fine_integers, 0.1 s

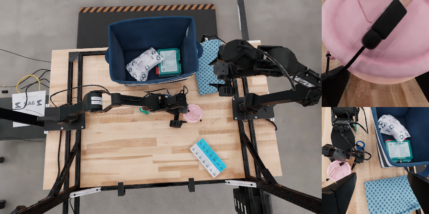R 87 -214 339, 20 52 -83, 98 -5 21, 72. L -15 -144 27, -18 -70 -69, -97 23 2, 79. Camera -167 -6 1041, 19 -1 -98, -6 -100 0
8691,-21384,33883,-19750,-19913,-7813,7164,-1536,-14442,2748,15086,-18997,6205,7855

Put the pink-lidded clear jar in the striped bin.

8900,-21341,33822,-19906,-19828,-7826,7262,-1536,-14442,2748,15086,-18997,6205,3728
